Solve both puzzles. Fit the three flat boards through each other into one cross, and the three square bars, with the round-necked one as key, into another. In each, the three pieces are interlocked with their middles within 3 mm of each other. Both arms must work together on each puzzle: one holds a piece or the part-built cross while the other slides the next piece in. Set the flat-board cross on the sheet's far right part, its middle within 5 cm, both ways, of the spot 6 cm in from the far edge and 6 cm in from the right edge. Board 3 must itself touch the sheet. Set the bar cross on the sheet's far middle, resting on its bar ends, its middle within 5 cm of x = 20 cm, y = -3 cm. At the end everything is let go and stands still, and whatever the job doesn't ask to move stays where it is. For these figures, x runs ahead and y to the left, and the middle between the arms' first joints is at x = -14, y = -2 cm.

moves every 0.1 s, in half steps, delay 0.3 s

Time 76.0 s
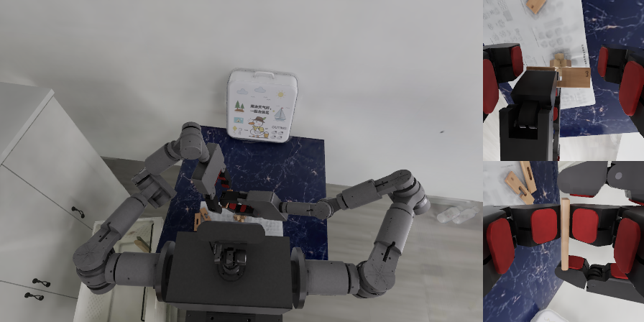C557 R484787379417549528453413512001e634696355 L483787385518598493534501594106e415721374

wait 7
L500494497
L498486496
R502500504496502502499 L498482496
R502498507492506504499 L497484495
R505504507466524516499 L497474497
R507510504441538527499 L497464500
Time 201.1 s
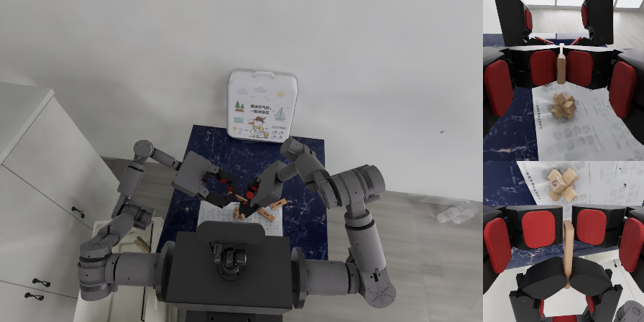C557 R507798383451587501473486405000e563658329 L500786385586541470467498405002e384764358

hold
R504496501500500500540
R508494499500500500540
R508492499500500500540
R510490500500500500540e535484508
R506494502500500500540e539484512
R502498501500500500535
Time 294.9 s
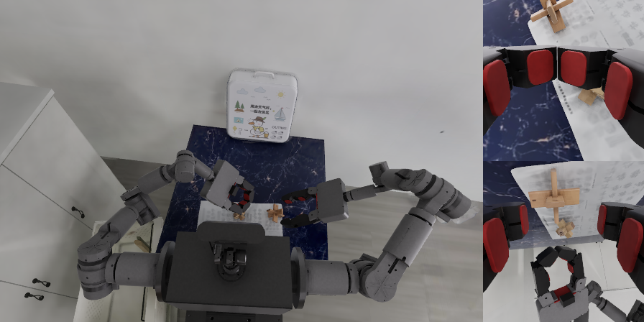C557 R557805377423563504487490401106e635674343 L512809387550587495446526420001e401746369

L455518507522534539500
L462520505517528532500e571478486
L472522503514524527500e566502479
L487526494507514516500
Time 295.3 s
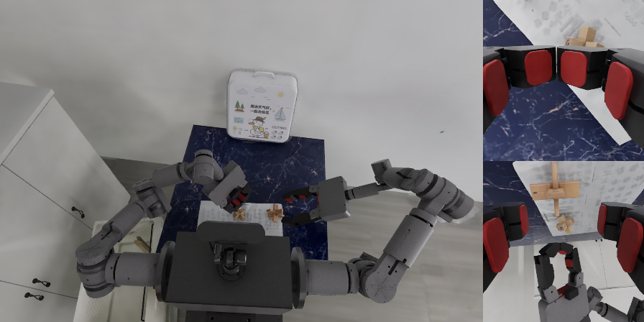C557 R558803377423563504487490401106e634672342 L502813389523597502422520440001e415736371

L499528489502506507500
Re492504506 L502522491
Re492504506 L505514494e513526487
L504506495e512522489
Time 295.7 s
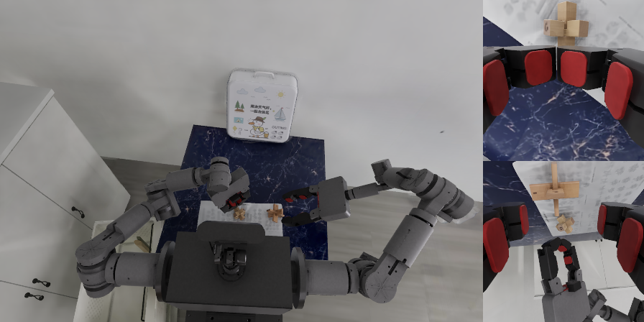C557 R558803377423563504487490401106e634672342 L498818388510599507414512451001e424735369

L503502497
hold
hold
L497506500
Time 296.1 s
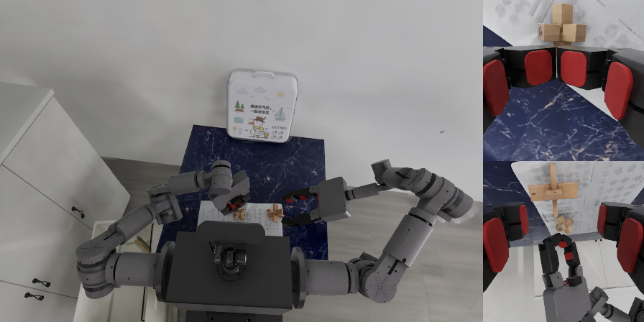C557 R558803376423563504487490401106e633672342 L498820387510599506414512451001e426739367

L493514502
L496516499
L498514496
L507504488e515516489
L514498483e521512487
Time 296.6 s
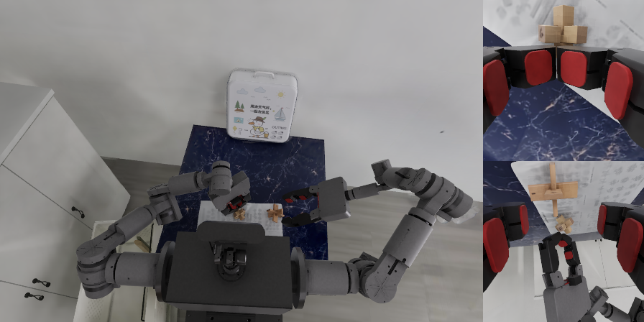C557 R558803376423563504487490401106e633672343 L498822387510599506414512451001e426740367

L511496483
L509496486
L507498488
L509496489
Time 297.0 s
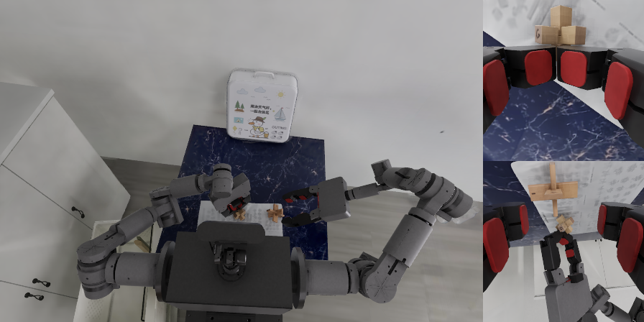C557 R558803376423563504487490401106e633672343 L499822385510599507414512451001e427742366

L509496489
L509496489
L509498489
L506498489
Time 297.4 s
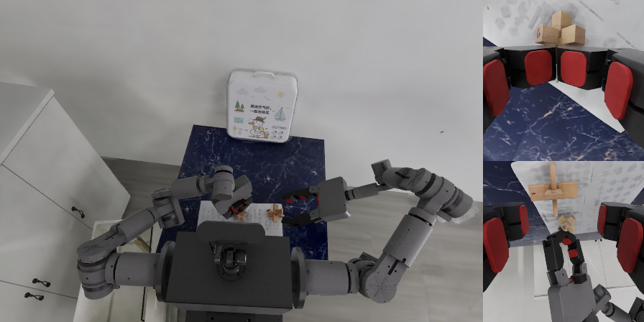C557 R558803376423563504487490401106e633672343 L501822383510599507414512451001e429742365

L504498495
hold
hold
hold
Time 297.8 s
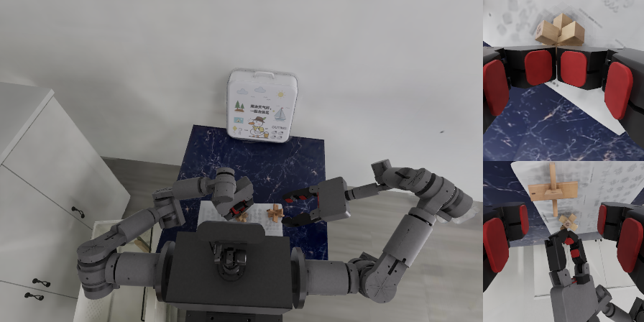C557 R558803376423563504487490401106e633672343 L502821381510599507414512451001e429741365

hold
L497470503
L496440505
L499458504
L500488500
L499500502
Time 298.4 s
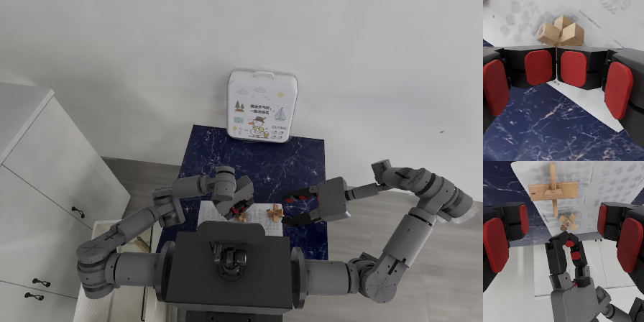C557 R558803376423563504487490401106e633672343 L502815382510599507414512451001e430738366

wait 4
L490488500499500492540
L480474499497500485540
L476470501498498483540
L480468502500498482540
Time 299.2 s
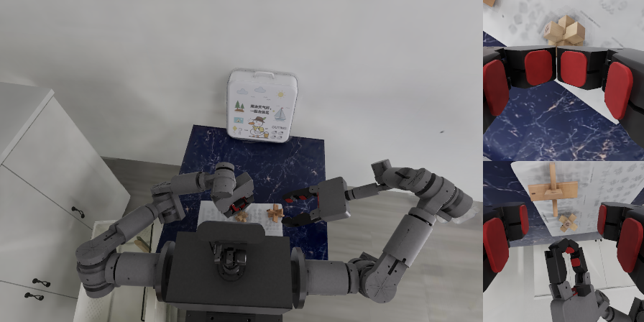C557 R558803376423563504487490401106e633672343 L502811381515599506414516452025e425736368

L489482501499498489540
L493496502500500497536
L499500502500500500540
L499500502500500500514
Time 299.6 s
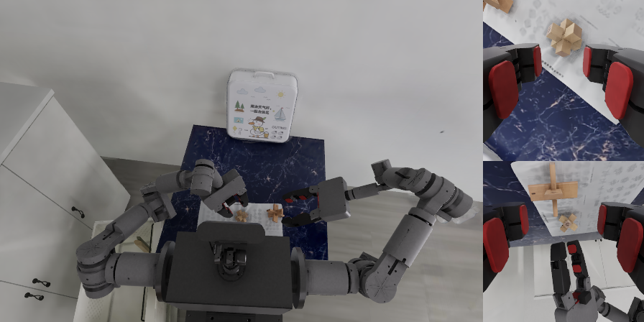C557 R558803376423563504487490401106e633672343 L498806381524597506416524450072e418740370

hold
hold
hold
hold
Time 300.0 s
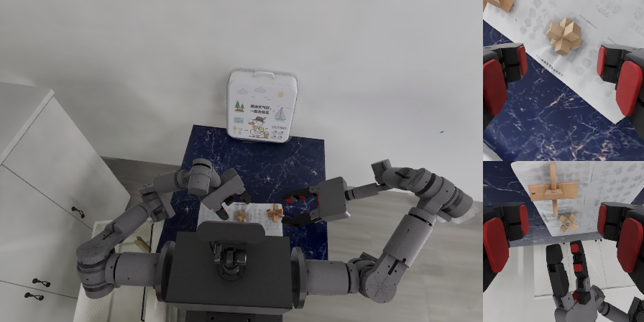C557 R558803376423563504487490401106e633672343 L498806381524597506416524451106e417740370

hold
hold
hold
hold
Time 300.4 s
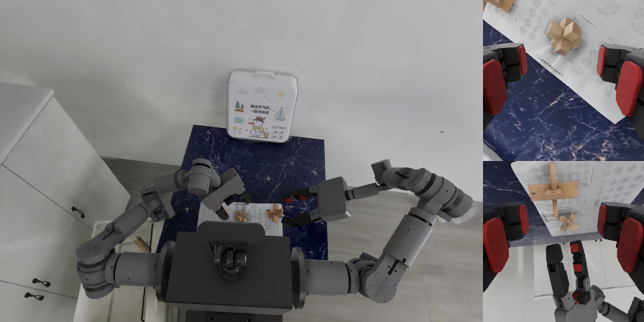C557 R558803376423563504487490401106e633672343 L498806381524597506416524451106e417740370

hold
hold
hold
hold
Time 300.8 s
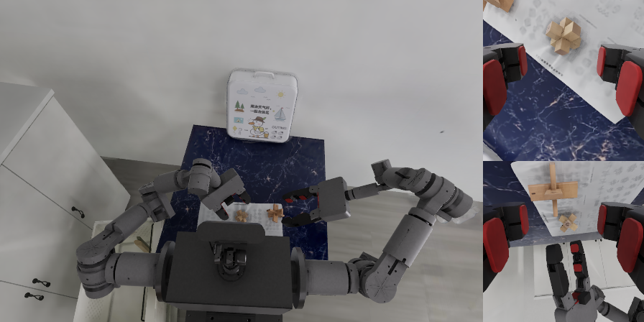C557 R558803376423563504487490401106e633672343 L498806381524597506416524451106e417740370

done
